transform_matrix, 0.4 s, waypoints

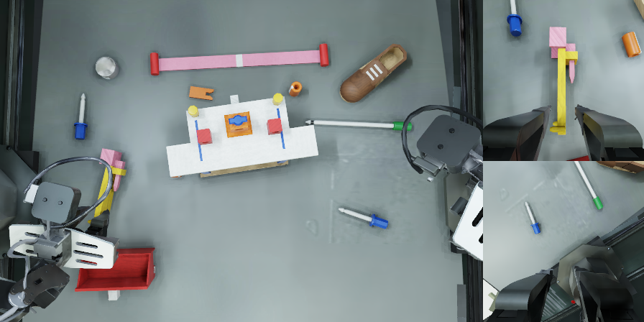R 12 -301 208, -1 -8 -100, 80 -60 4, 26. L -21 250 64, 46 -8 -88, -19 -98 -1, 25. Camera 24 -4 714, 7 0 -100, 0 -100 -1
right matrix: 0.603 0.798 -0.012 0.012 0.795 -0.602 -0.081 -0.301 -0.072 0.039 -0.997 0.208; gripper: 0.026
left matrix: 0.867 -0.193 0.460 -0.021 -0.174 -0.981 -0.083 0.250 0.467 -0.008 -0.884 0.064; gripper: 0.025

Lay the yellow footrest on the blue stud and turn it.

right matrix: 0.606 0.795 -0.018 0.013 0.791 -0.605 -0.094 -0.298 -0.086 0.043 -0.995 0.205
left matrix: 0.857 -0.202 0.474 -0.003 -0.187 -0.979 -0.078 0.253 0.480 -0.022 -0.877 0.041
